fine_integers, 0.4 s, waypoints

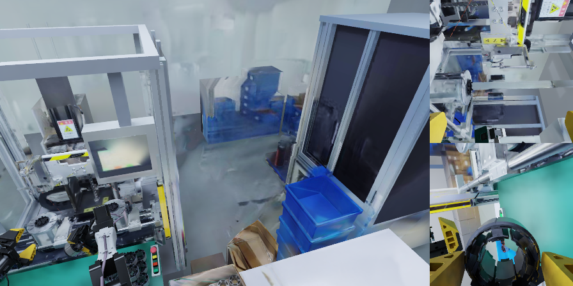R 312 -43 224, 28 79 -54, -13 -53 -84, 60. L 327 120 300, 90 -43 2, -2 1 100, 94. Camera -448 -399 1104, 81 -24 -53, -29 -96 0
31244,-4330,22388,-21293,3004,-2275,6009,32727,11956,29958,13723,8689,8851,9364

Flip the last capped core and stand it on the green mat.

30489,-3456,20383,-24707,1558,-4025,1987,32686,12143,28155,14088,8913,8558,9371
